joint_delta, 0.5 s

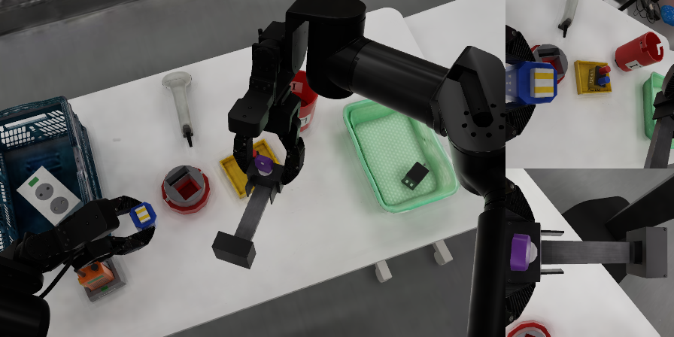R joints -94 -33 112 -65 -32 -23 87, 443 -162 261, -45 20 -87, 64 75 -15, 61. L joints -26 45 -38 -116 5 39 -51, 454 77 206, 24 -65 -72, -97 -15 -19, 41. Camera 129 -21 1166, 34 -12 -93, -34 -94 0

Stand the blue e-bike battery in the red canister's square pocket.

R500500500500500500500459 L512433505578523528534459
